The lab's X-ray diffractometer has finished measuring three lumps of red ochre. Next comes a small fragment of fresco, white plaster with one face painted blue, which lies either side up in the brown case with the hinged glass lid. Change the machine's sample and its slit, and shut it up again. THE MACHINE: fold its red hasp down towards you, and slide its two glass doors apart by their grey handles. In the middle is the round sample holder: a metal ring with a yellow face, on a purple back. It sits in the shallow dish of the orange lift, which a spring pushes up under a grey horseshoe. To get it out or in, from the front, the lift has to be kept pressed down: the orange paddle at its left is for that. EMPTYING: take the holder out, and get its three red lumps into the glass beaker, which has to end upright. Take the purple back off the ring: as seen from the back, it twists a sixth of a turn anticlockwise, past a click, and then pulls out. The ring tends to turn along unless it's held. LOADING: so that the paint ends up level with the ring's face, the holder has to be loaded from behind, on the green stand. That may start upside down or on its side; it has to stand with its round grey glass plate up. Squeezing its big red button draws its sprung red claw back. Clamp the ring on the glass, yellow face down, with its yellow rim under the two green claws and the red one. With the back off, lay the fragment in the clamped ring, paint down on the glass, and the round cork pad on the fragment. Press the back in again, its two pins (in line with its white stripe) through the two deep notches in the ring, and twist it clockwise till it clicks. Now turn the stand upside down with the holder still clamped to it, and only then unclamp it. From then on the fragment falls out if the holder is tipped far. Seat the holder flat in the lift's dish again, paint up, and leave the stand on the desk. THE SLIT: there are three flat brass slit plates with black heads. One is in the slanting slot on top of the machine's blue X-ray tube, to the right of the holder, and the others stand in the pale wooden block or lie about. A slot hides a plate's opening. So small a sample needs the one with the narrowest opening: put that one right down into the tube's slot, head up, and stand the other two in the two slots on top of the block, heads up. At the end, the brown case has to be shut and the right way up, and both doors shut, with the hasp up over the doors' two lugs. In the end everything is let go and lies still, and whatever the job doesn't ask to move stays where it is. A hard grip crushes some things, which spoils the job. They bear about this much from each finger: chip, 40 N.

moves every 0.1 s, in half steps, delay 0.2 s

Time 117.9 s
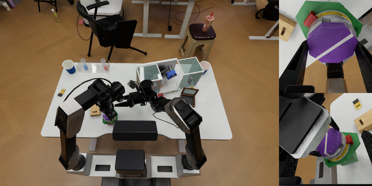C559 R469680342402512486497565576082 L460693329498600503565503424064

hold
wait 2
R520498504500500500509
R539496511500500500509
R551494516499502498505
R554490516
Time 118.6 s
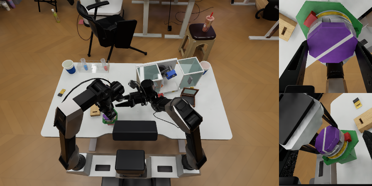C559 R471680342402512485497565576088 L461693329499600504565503424064

R532494509 L473490521525508507490
R512500505 L446478542549518513490
L437454537556530509490
L443442523549538505490
L455442516546542507490
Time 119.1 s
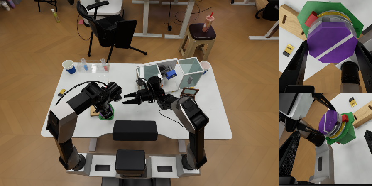C559 R480678345402513487498565576090 L454690334495597524557523421064

L464446513545542511490
L482460513543542518490
L495470515544538523490
L520492514545534530490
L536508511544532535490
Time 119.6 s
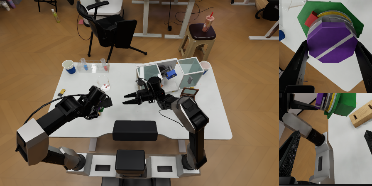C559 R480679345402513486498565576090 L445678339500581559520558421064

L560532498546526537490
L573546486550520536490
L553538485528514523490
L525524489508506509490
hold
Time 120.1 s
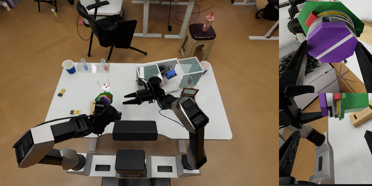C559 R480679345402513486498565576090 L455682340497552585483584448064

L500494503
L500496503
L500496503
L501496502
hold
